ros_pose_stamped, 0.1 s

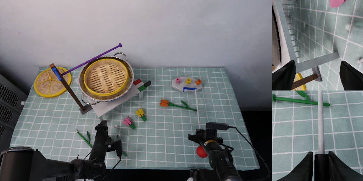R 197 -316 81, 62 -7 -78, -10 -99 1, 18. L 208 136 95, 83 2 -56, -56 -3 -83, 59. Camera -17 -15 849, 50 1 -87, 1 -100 0
right_pose: {position: {x: 0.1974, y: -0.3163, z: 0.0813}, orientation: {x: 0.942, y: -0.046, z: 0.333, w: 0.021}}
right_gripper: {position: 0.0179}
left_pose: {position: {x: 0.2082, y: 0.1365, z: 0.0950}, orientation: {x: -0.636, y: 0.613, z: -0.331, w: 0.331}}
left_gripper: {position: 0.0588}

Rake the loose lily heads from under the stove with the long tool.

right_pose: {position: {x: 0.1895, y: -0.3577, z: 0.0803}, orientation: {x: 0.932, y: -0.144, z: 0.329, w: 0.056}}
right_gripper: {position: 0.0000}
left_pose: {position: {x: 0.2084, y: 0.1366, z: 0.0950}, orientation: {x: -0.637, y: 0.613, z: -0.330, w: 0.331}}
left_gripper: {position: 0.0597}
